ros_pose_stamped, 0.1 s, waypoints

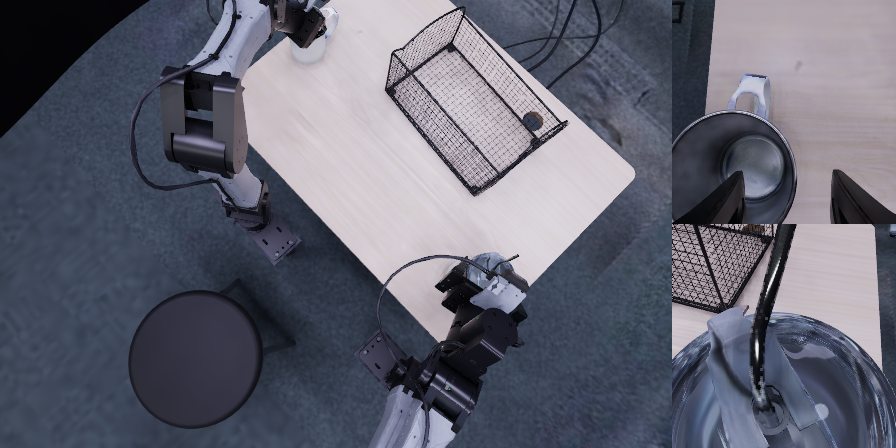R 239 -177 142, 82 19 -54, 22 -97 0, 98. L 356 421 143, 60 2 -80, 3 -100 -1, 43. Camera 13 -14 913, 12 13 -99, 73 -68 0
right_pose: {position: {x: 0.2391, y: -0.1775, z: 0.1425}, orientation: {x: -0.871, y: -0.098, z: -0.477, w: 0.056}}
right_gripper: {position: 0.0982}
left_pose: {position: {x: 0.3561, y: 0.4212, z: 0.1428}, orientation: {x: -0.948, y: -0.012, z: -0.318, w: 0.007}}
left_gripper: {position: 0.0426}

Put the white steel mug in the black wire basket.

right_pose: {position: {x: 0.2390, y: -0.1770, z: 0.1427}, orientation: {x: -0.870, y: -0.102, z: -0.478, w: 0.056}}
left_pose: {position: {x: 0.3661, y: 0.4203, z: 0.1112}, orientation: {x: -0.954, y: -0.016, z: -0.299, w: 0.005}}
left_gripper: {position: 0.0425}
